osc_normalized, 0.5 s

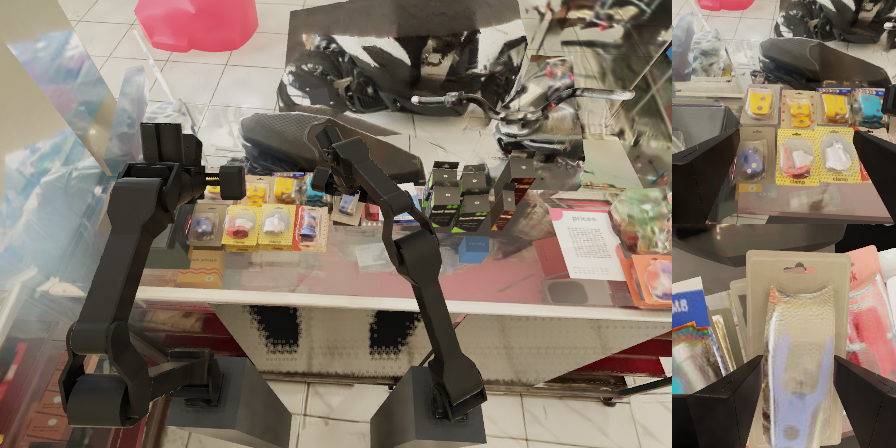R 491 -36 48, 31 -11 -94, -25 -97 3, 47. L 349 256 274, 74 1 -68, 2 -100 1, 86. Camera -124 -20 852, 54 2 -84, 5 -100 1

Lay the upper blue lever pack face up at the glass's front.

[0.001, -0.001, 0.002, 0.004, -0.003, -0.003, 0.13, 0.000, 0.000, 0.000, 0.000, 0.000, 0.000, -1.00]
